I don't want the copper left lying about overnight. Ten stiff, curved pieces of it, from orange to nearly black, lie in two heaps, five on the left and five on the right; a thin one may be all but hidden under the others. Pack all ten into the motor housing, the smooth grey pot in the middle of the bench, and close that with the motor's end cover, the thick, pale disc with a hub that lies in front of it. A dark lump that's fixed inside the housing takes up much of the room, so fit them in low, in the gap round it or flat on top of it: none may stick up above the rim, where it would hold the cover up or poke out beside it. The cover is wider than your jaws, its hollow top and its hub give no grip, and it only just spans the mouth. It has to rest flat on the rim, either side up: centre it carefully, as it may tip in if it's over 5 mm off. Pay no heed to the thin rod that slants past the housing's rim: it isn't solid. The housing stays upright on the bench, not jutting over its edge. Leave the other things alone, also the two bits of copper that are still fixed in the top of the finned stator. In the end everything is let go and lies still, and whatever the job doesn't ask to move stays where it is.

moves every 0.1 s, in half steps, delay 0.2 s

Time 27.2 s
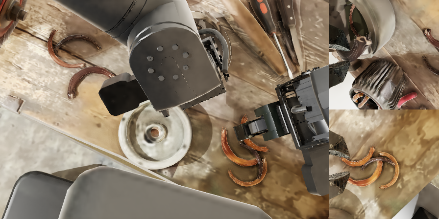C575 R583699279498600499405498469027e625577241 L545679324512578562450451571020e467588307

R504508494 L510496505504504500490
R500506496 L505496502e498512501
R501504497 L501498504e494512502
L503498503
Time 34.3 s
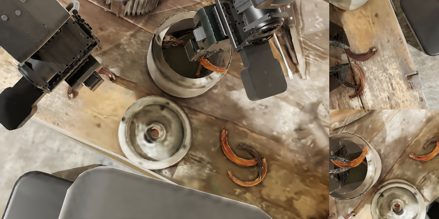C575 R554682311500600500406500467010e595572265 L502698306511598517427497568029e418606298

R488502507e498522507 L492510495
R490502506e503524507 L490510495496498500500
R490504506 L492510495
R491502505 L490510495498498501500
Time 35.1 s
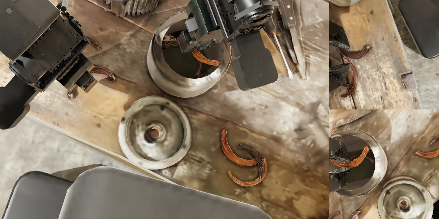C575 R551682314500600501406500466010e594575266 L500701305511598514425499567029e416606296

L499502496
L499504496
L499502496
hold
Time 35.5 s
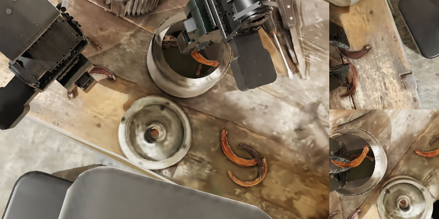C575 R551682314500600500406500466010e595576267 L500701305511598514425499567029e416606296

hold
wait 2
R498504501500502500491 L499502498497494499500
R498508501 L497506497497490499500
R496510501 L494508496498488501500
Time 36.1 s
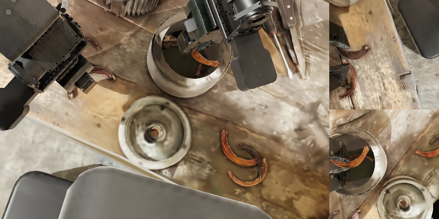C575 R551682314499600500406499467010e595577267 L500701305511598514424500565029e416607296

R498508501499502498491 L496506495500492500500
R498510501e506522504 L496504495500492500500
R498512501e510528503 L494506496500490500500
R497514497 L495506493498490501500
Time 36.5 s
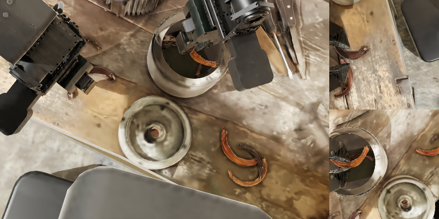C575 R551684314501600501405501468010e595578267 L499702304511598514420500560029e415608295

R499508498 L495504493498494501500
R500506500 L499506498
R498508501 L498510501
R497510499 L501512502
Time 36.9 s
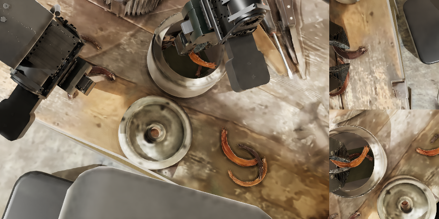C575 R551686314500600500405500468010e596582267 L498703303510599514417501556029e414608294

R497508499e509522501 L503510501
R497508499e509524501 L503510501
R497512499 L501510502
R499512498 L501512502
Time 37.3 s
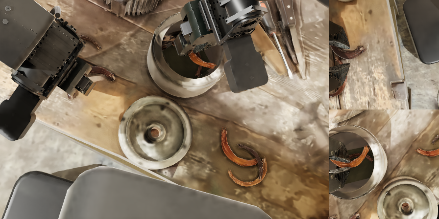C575 R551687314500600500405500468010e596584268 L498705304510599514417501556029e415609294

R499508498 L503510501
R498508501 L502508499
R498510501 L503506501
R498512501 L501506502
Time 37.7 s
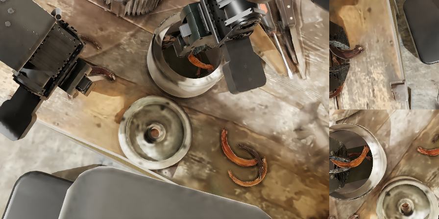C575 R551689314500600500405500468010e597586268 L498707304510599514417501556029e415610295

R497508499e504520500
R496504500e506520500 L502504499
R495502498 L503506501
L503508501
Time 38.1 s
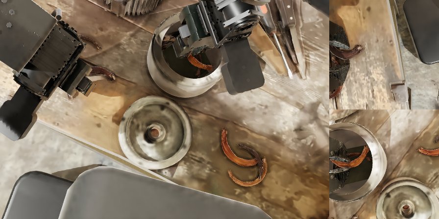C575 R551691314500600500405500468010e597588268 L498708304510599514417501556029e415610295

L501508502
L501510502
L500500500
L500500500
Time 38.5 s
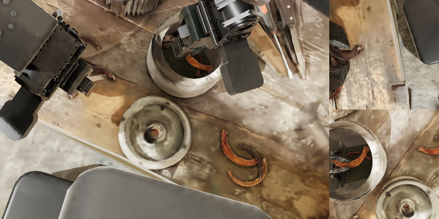C575 R551691314500600500405500468010e598589268 L499708304510598514417501556030e416610295

L500498500
hold
hold
hold
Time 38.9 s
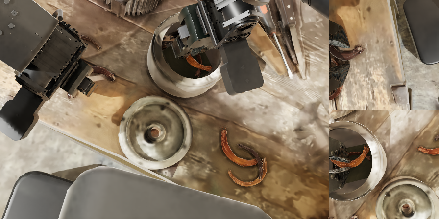C575 R550691314500600500405500468010e598589268 L499708304510599514417501556030e416610295

R503500501500500500514
R505502502500498500511 L501496502503500501500
R507502502500498500508
R505500502
R503484501 L500498500500500500470
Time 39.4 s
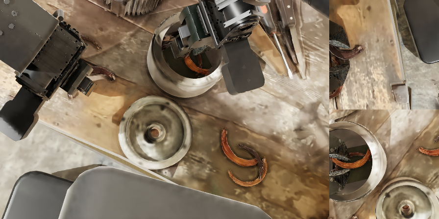C575 R551691314500600500405500467019e598589268 L499708304510599514417500556030e416610295

R503468501 L500498500500500500470
R505460502500496500500 L500498500500500500478
R506460500e507488495 L500500500500500500487
R518468485500494500500e521490488 L503472501503506501487
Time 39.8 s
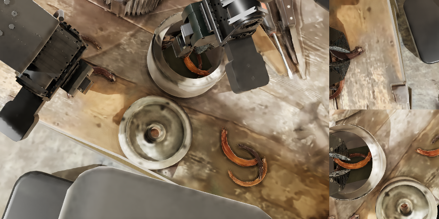C575 R552685314500600499406500466019e599587267 L499708304510598514417500556014e416609295

R529478469497492499500 L508444503503510503487
R536482460495490498500 L523430510508518505490
R538484460497490497500 L531432514513526506490
R541492456497490499500 L541438512513532506490
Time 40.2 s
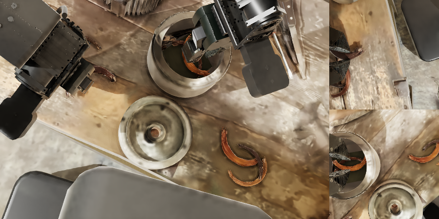C575 R556682308501600497408499461019e603585264 L500699304507598516421496561014e418607297

R542496454497488499500 L544442513516534507490
R542500454497488499500 L544442515516536509490
R540502453495488498500 L544442513516536509490
R540506453495490498500 L548444518516534507490
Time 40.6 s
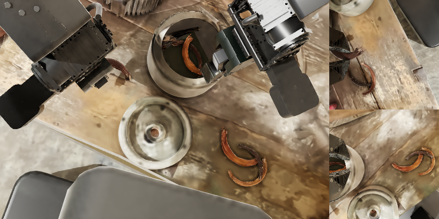C575 R565681298503600495412500453019e611584258 L509687306507597524442484580014e429599303

R538510453496490500500 L547448516516534507490
R537518451496488500500 L550456519516534507490
R535524452495488498500e524504478 L555462521516536507490
R531530454495488498500e519504482 L562472527516534502490
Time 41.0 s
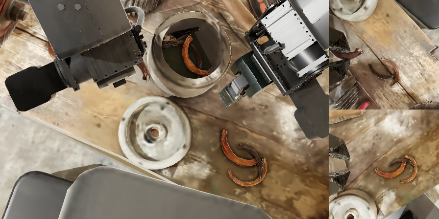C575 R573684289505600492416500446019e617585253 L518678309508594532465473589014e441593306

R533532459496488495500 L569480529517532500490
R520520473497492497500 L543490518511520500490
R517522472496492500500 L545496517510520498490
R523528470497490499500 L558500527513526499490
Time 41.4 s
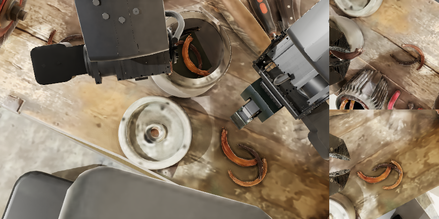C575 R578688282507599490420500440019e620587250 L528674313514591539481464591014e450590308

R516526470496494500500e507500491 L547502516508520499490
R516526470496494500500e506496493 L548502518508520499490
R526526473499490496500 L559502524513528499490
R518522476497492497500 L549500515509520501490
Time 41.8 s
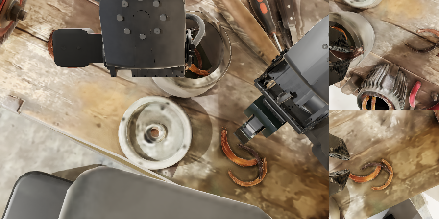C575 R582694277509599489424500435019e623590248 L539674319523587544499455589014e458592308

R511518479496494500500 L540502510506516500490
R509514486 L541500516508518499490
R507512484497498499500e500486500 L537502512506518500490e518486497
R506510489e495480504 L531502509506514500490e516476498
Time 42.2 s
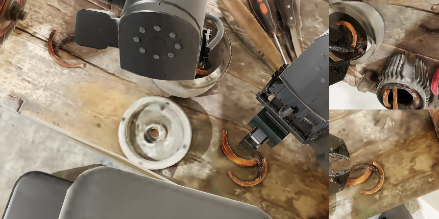C575 R584697274510599488426500432019e624590247 L547674322528584546509450586014e463593308

R509502496 L516500509507508502490
R507502497501496497500 L513500506504506500490
R505504496 L514502508503508501490
R506506493 L514502508503508501490
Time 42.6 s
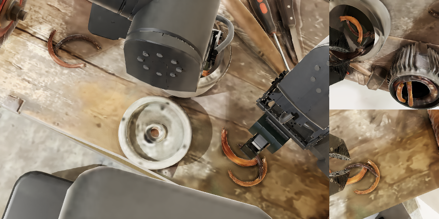C575 R585699272511599488427500431019e624589247 L553674324532582547516447583014e465590308

R506506493498498501500e496488501 L510502505e506482498
R504506494e495484504 L508502503502504499490e506482498
R506502500 L507500506503504501490
R506502498 L507500506503504501490
